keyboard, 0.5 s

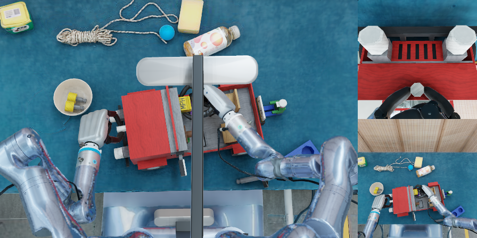R 17 1223 350, -99 1 -15, -15 0 99, 48, tips -35 95 118, -52 131 136, -53 87 95, -55 85 65, -70 83 53. L -164 1223 280, 78 62 13, -16 0 99, 16, tips 19 102 111, 43 111 135, 38 76 82, 48 75 63, 62 70 51. Camera 1346, 0 97 25, 100 0 0

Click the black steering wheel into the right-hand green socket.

R> d53 r28 s40 i2 l6 z9 thumb -1 -1 1 index 0 1 0 L> d1 x16
